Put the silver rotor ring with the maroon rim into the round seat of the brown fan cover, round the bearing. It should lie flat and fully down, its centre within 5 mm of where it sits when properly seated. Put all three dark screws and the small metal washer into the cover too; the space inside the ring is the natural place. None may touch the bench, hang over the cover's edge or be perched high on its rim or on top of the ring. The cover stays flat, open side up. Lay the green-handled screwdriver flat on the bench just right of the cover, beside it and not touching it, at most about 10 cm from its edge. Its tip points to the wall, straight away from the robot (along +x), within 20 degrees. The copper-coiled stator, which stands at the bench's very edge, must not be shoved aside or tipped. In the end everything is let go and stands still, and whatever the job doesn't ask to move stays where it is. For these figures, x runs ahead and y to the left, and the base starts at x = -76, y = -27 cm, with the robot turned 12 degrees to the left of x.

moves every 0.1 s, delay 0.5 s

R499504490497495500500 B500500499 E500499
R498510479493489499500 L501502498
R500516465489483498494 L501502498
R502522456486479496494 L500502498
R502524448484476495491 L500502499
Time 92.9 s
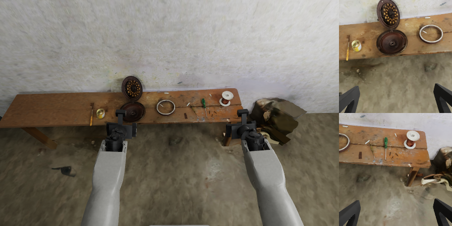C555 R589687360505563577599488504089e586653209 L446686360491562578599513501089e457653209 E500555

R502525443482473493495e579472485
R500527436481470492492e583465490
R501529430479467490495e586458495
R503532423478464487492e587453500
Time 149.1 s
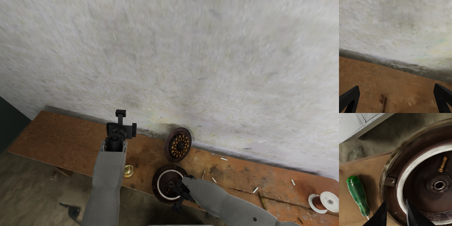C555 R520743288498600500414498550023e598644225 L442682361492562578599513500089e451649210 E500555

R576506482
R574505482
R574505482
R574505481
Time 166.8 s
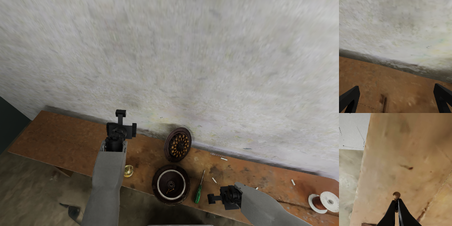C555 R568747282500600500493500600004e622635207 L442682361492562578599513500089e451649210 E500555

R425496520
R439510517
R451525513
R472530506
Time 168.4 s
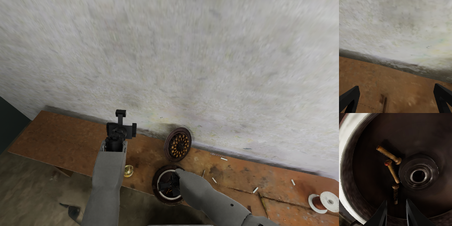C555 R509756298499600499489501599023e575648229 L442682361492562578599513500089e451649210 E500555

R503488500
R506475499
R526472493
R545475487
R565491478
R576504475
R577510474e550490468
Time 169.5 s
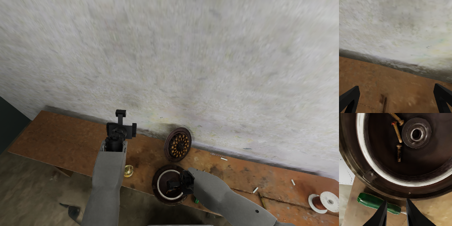C555 R525742296497600502489498599023e595645223 L442682361492562578599513500089e451649210 E500555

R571507476499505499500
R571507475499505498500
R572508474499505498500
R569508474499505499500
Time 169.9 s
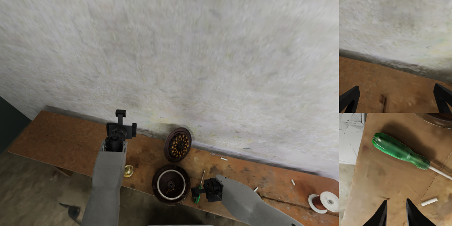C555 R554745288498600501489499599023e614639212 L442682361492562578599513500089e451649210 E500555

R569508473498505499500
R570507473498505499500
R572508473498505499500
R572508474498505498500
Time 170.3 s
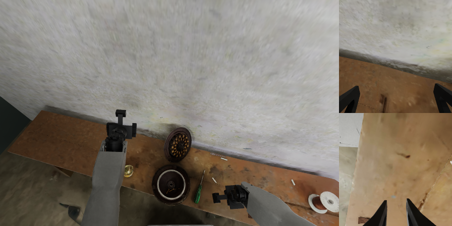C555 R579746280498600501496499600023e627632203 L442682361492562578599513500089e451649210 E500555

R571508474499505498500
R569509475499505499500
R569511474498505499500
R560518477498504499500
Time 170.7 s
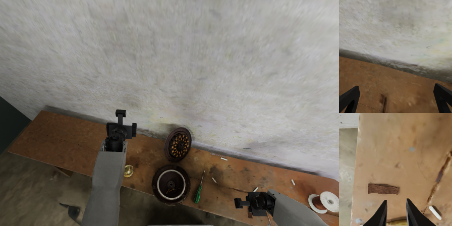C555 R605748273497600502504499600023e638623196 L442682361492562578599513500089e451649210 E500555

R550522482499504499500
R531524489499503499500
R512524494
R498516501
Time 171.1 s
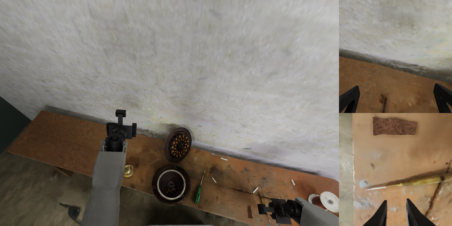C555 R632751265498600502511499599023e644616192 L442682361492562578599513500089e451649210 E500555

R497507502
R500502501
hold
R502501500
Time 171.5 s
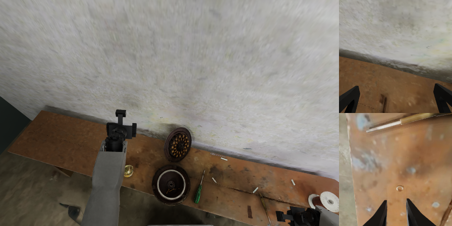C555 R652758257500600499515501599023e644616192 L442682361492562578599513500089e451649210 E500555

hold
hold
hold
R502502501
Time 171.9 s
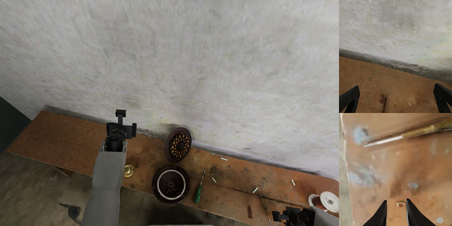C555 R649761258498600500515500599023e641619193 L442682361492562578599513500089e451649210 E500555

R504503501
R505503501
R504504502
R503506501
R502507501
R500507501
R497508500
R496507500
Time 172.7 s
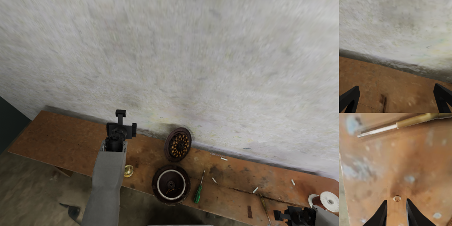C555 R652761258499600500515500599023e641619194 L442682361492562578599513500089e451649210 E500555

R497505500
R497503499500500500495
R498502499500500500495
R498502499500500500495
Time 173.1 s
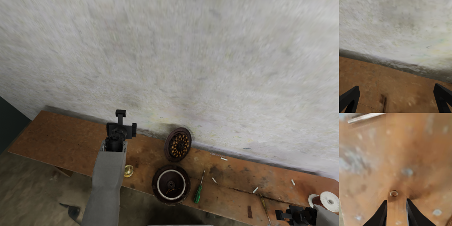C555 R654762259500600500515500599023e641620196 L442682361492562578599513500089e451649210 E500555

R498502499500500500495
R499502499500500500495
R499502499500500500495
R499502500501500500495
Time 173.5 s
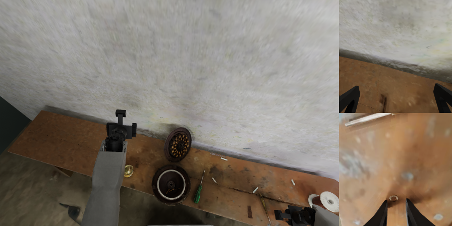C555 R654763259499600500515500599020e640621196 L442682361492562578599513500089e451649210 E500555

R499502501501500500495
R498502502501500500495
R498502503501500500495
R499502503501500500495
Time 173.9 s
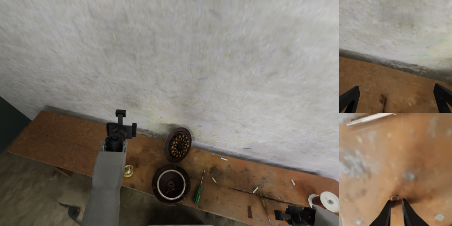C555 R654763259499600499515501599014e640621196 L442682361492562578599513500089e451649210 E500555

R498502504501500500495
R499502503501500500495
R499502503501500500508
R499502503
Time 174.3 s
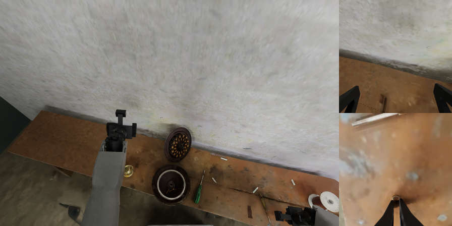C555 R653763258499600499515502599007e640621196 L442682361492562578599513500089e451649210 E500555

R499502503
R499502503
R499502503
R499502503
R499502503
R499502504
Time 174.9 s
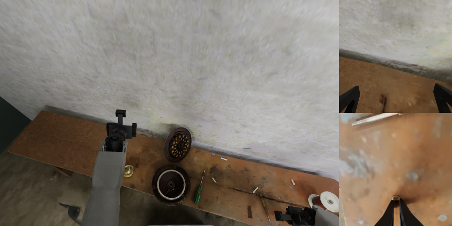C555 R653764258499600499515502599007e640621196 L442682361492562578599513500089e451649210 E500555

R499502503
R498494504
R496486504
R488479505
R485476503500499500500
R475480504499497500500
R464484507499496500500
R459489512499497500500
R453494512499497501500
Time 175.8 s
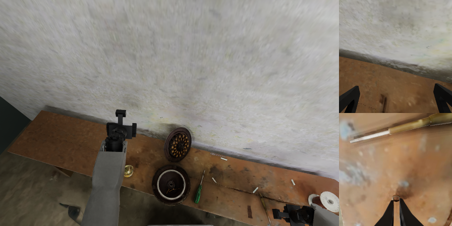C555 R650761261498600501515499599007e641620195 L442682361492562578599513500089e451649210 E500555

R453497512499497501500
R453497516500497501500
R453496518500496501500
R454496518500496500500
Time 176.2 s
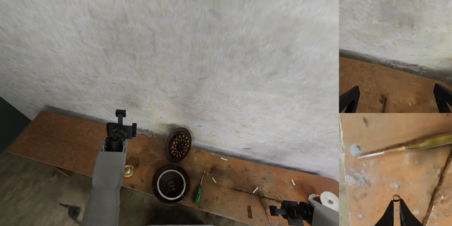C555 R641752265500600502511498599007e645615193 L442682361492562578599513500089e451649210 E500555

R454497517500497500500
R453497517500497501500
R453496517500497501500
R454496517500497501500
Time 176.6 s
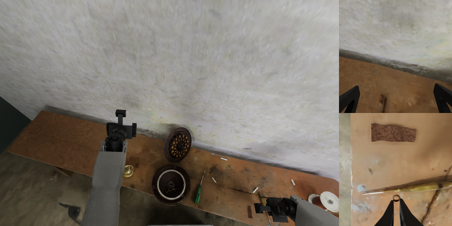C555 R624751268499600500506500600007e642619194 L442682361492562578599513500089e451649210 E500555

R454496517500497501500
R454496517500497501500
R453496517500497501500
R453496517500497500500
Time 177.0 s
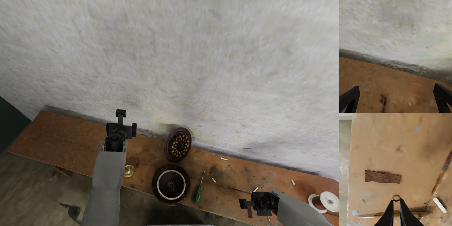C555 R607750274500600500501500600007e637624198 L442682361492562578599513500089e451649210 E500555

R453496517500497500500
R452495518500497501500
R453495518500497501500
R454496518500498501500
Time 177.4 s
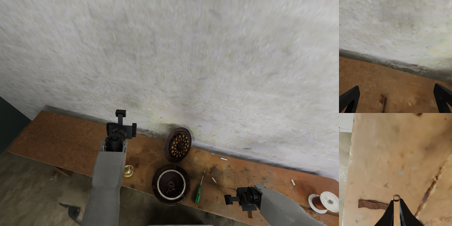C555 R589749280499600500496500600007e630630202 L442682361492562578599513500089e451649210 E500555

R455496517
R455497516499499500500
R454497516
R454496517
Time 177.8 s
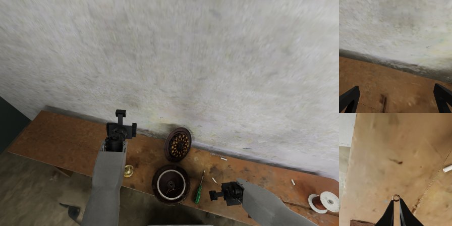C555 R571747286499600501491499600007e622635208 L442682361492562578599513500089e451649210 E500555

R454496517
R454496516
R454497515
R453496515
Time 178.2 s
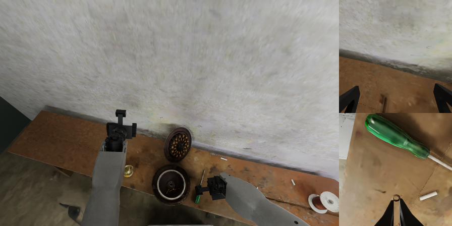C555 R554746292499600501488499599007e612640215 L442682361492562578599513500089e451649210 E500555

R453497515
R453498515
R458507513
R463515512
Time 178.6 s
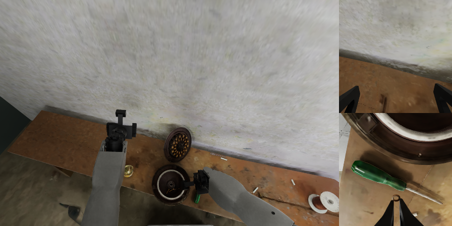C555 R537745298499600501488499599007e600644222 L442682361492562578599513500089e451649210 E500555

R476522508
R484524504
R493520501
R499517499
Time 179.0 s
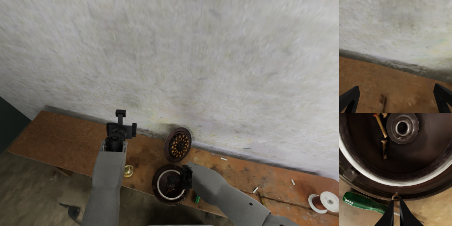C555 R520745304499600501488499599007e586646229 L442682361492562578599513500089e451649210 E500555

R501509500499501500518
R500503502500501500518
R500500502500501500511
hold
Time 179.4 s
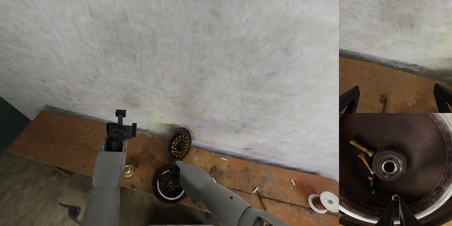C555 R509752306498600500488500599007e574647234 L442682361492562578599513500089e451649210 E500555

hold
hold
hold
hold
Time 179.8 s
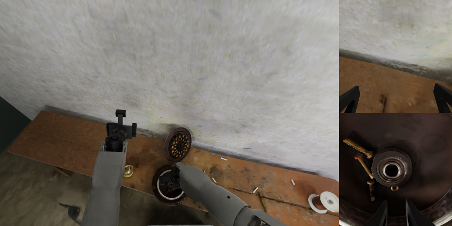C555 R511756306499600500489500599023e571647234 L442682361492562578599513500089e451649210 E500555

hold
hold
R500487500
R500473500
R496455496
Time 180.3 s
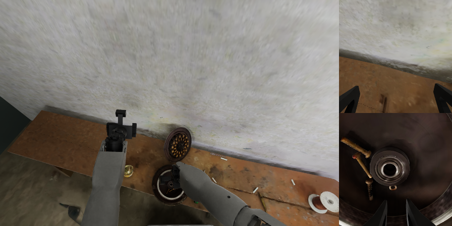C555 R511756306499600500489500599023e572647234 L442682361492562578599513500089e451649210 E500555

R500447492
R492448475501499500519
R485454460501499500519
R481465451499499500523e509506469
R481473452498499500514e500507466
R482481462499500501513
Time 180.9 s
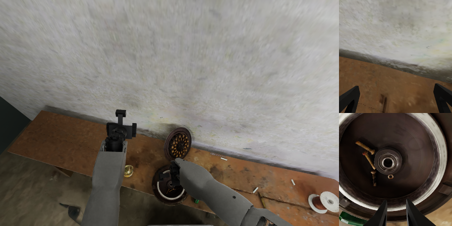C555 R508741307498600500490500599023e578646233 L442682361492562578599513500089e451649210 E500555

R486485471499500501507
R494493487e494504484
R499498497e493504488
R500501498
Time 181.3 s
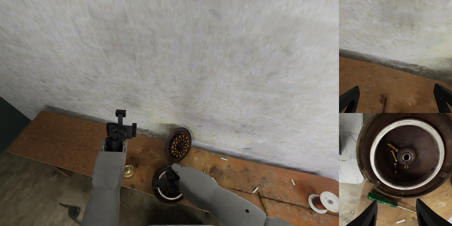C555 R505723295500600501489499599050e586647227 L442682361492562578599513500089e451649210 E500555

R497503491
R499504493
R500503496
R500502498
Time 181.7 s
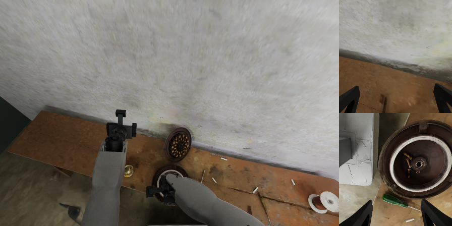C555 R500717287499600502490498599059e585648220 L442682361492562578599513500089e451649210 E500555

R500501498
hold
hold
hold
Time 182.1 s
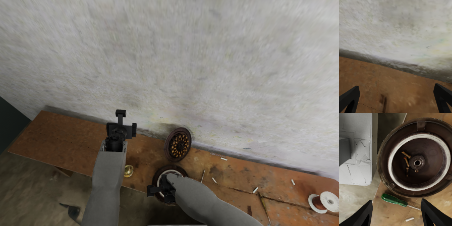C555 R500717287499600502490498599059e584648219 L442682361492562578599513500089e451649210 E500555

hold
hold
hold
hold
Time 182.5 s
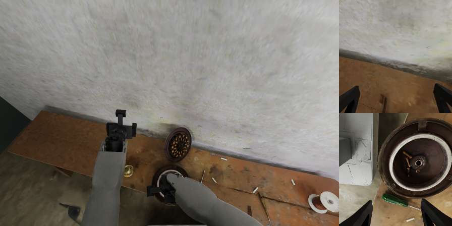C555 R500718286499600501490499599059e584648219 L442682361492562578599513500089e451649210 E500555

hold
hold
hold
hold
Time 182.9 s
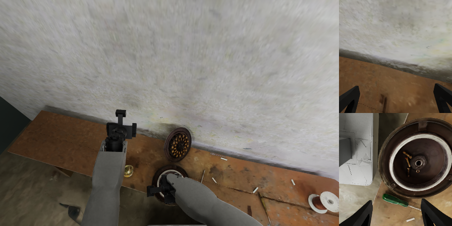C555 R500718286499600501490499599059e584648219 L442682361492562578599513500089e451649210 E500555

hold
hold
hold
hold
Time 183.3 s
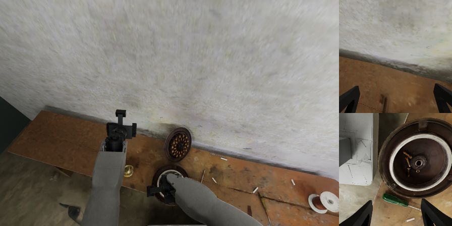C555 R500718286499600501490499599059e584648219 L442682361492562578599513500089e451649210 E500555

done
